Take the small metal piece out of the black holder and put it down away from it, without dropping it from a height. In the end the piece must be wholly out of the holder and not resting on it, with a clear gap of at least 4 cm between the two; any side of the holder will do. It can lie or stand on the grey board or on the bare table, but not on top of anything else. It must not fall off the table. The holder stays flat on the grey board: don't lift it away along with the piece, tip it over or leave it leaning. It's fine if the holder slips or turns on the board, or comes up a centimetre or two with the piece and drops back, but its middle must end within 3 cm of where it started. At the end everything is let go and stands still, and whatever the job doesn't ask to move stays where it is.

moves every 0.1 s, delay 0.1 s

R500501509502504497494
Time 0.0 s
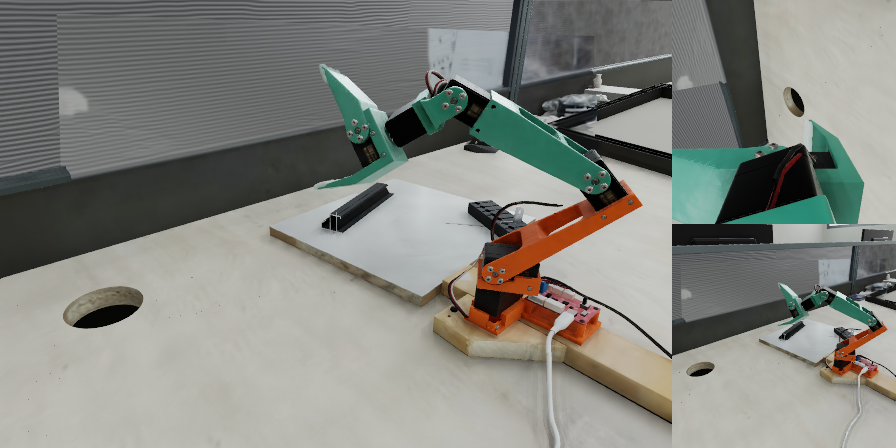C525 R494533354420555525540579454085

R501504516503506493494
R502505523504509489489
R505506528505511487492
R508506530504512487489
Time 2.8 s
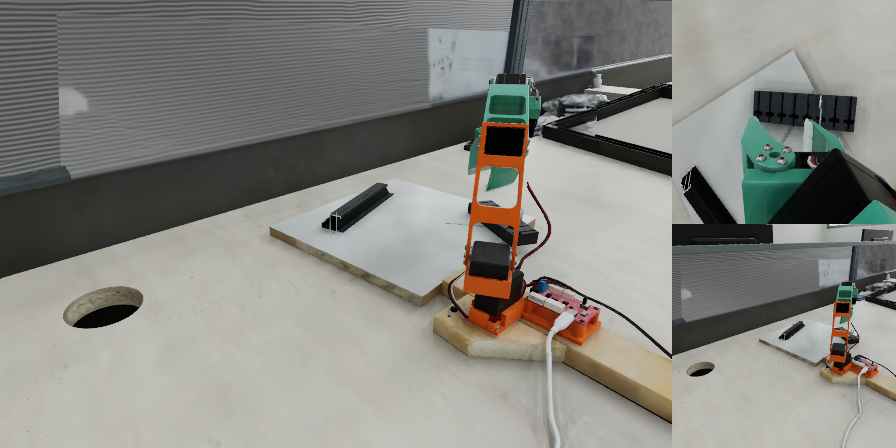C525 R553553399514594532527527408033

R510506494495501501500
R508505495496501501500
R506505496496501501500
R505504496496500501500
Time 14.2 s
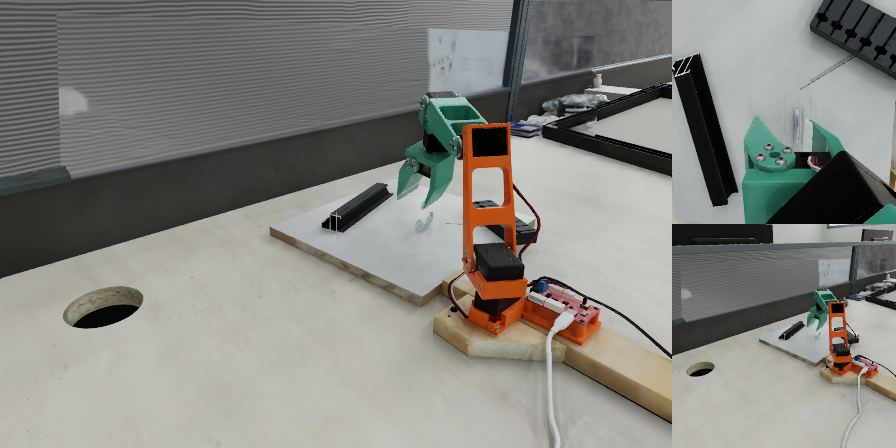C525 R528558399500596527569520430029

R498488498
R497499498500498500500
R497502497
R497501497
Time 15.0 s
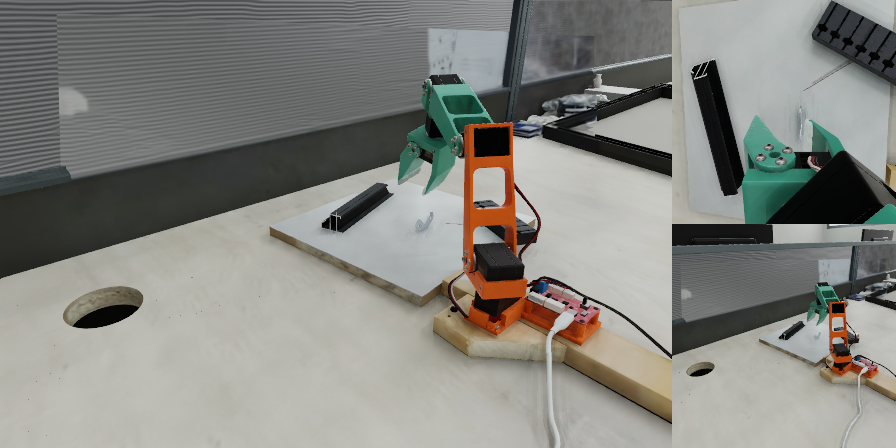C525 R528554399499595530569522431029

R498499498
R498500498
R498500498
R497500498
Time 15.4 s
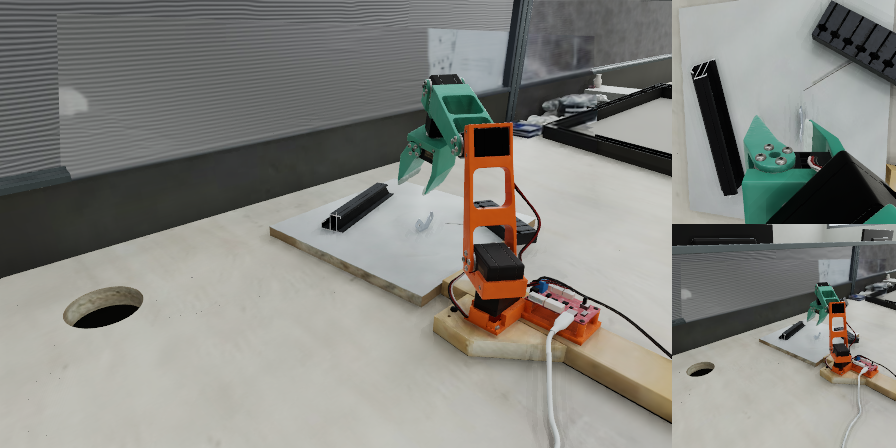C525 R528554399499595530569522431029

R497500498
R498500497
R498501498
R498500498
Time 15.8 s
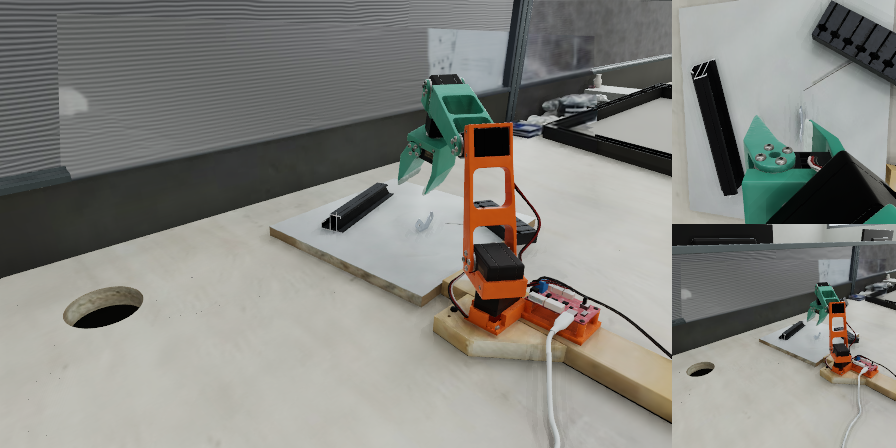C525 R528554399499595530569522431029

R498500498
R498500498
R497499498
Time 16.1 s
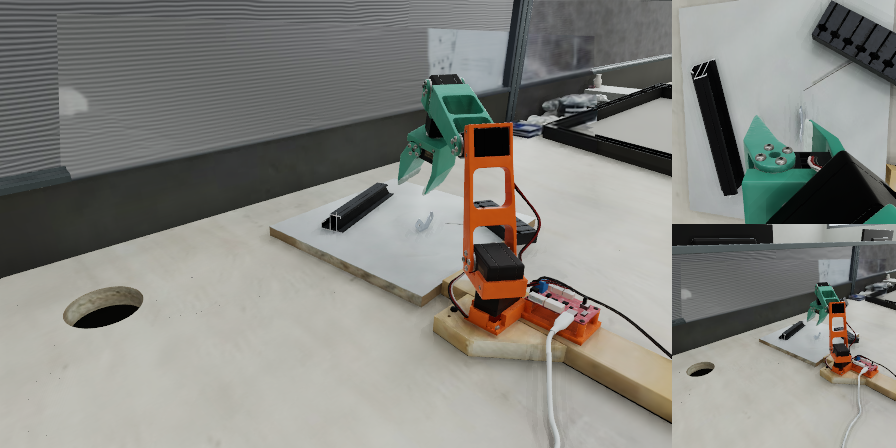C525 R528554399499595530569522431029

R497500497
R498501498
R498500498
R498499498
R498500498
R498501498
R498500497
R498500498
R498500498
R497500498
R497500498
R498500498
R498500498
R498500498
R498500498
R498499498
R497500498
R497500498
done
